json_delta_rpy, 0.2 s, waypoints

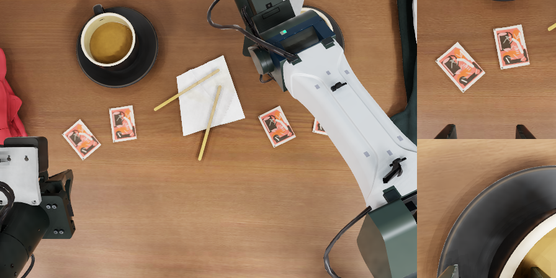R 517 -44 55, 44 -11 -89, -15 -99 5, 40. L 260 281 189, 55 1 -84, 2 -100 0, 33. Camera 265 32 718, 10 7 -99, 1 -100 -6

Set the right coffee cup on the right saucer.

{"right": {"position": {"x": -5.9, "y": -1.2, "z": 42.6}, "rotation": {"roll": 1.7, "pitch": -3.9, "yaw": -0.6}}, "left": {"position": {"x": 0.0, "y": 0.1, "z": -0.2}, "rotation": {"roll": 0.1, "pitch": 0.0, "yaw": 0.0}, "grip": 0.37}}
